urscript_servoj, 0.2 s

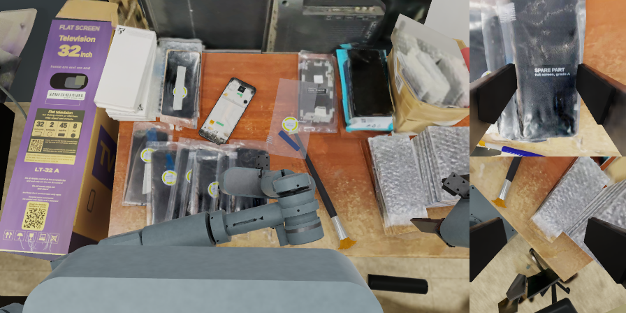R joints 155 -75 -75 -120 33 138 -42, 348 -362 155, 16 19 -97, 76 -66 0, 88. L joints -152 -116 163 -72 1 108 -70, 408 -42 22, 21 15 -97, -4 -99 -17, 68. Camera 190 -12 927, 30 1 -95, 2 -100 0
servoj([2.6980, -1.3019, -1.3126, -2.1012, 0.5684, 2.4092, -0.7390]) # right
rq_move(1) # right
servoj([-2.6531, -2.0176, 2.8497, -1.2541, 0.0092, 1.8788, -1.2274]) # left
rq_move(57) # left

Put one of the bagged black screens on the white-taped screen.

rq_move(0) # right
servoj([-2.6622, -2.0176, 2.8525, -1.2665, -0.0022, 1.8935, -1.2317]) # left
rq_move(84) # left
